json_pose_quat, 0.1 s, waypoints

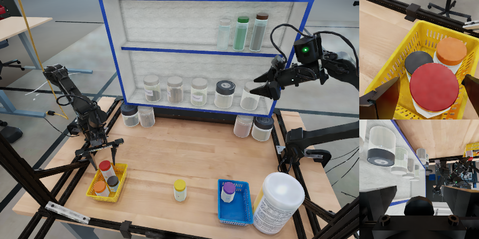R 59 -252 349, 23 83 -50, -96 27 0, 80. L -189 291 95, -66 -38 -65, -50 87 0, 63. Camera -604 -89 740, 74 14 -66, 16 -99 -2
{"right": {"position": [0.059, -0.252, 0.349], "rotation": [0.398, -0.523, 0.691, 0.302], "gripper": 0.080}, "left": {"position": [-0.189, 0.291, 0.095], "rotation": [0.406, 0.233, -0.877, 0.107], "gripper": 0.063}}

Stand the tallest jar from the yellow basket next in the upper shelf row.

{"right": {"position": [0.058, -0.248, 0.346], "rotation": [0.398, -0.525, 0.692, 0.295]}, "left": {"position": [-0.189, 0.291, 0.088], "rotation": [0.411, 0.231, -0.875, 0.109], "gripper": 0.062}}
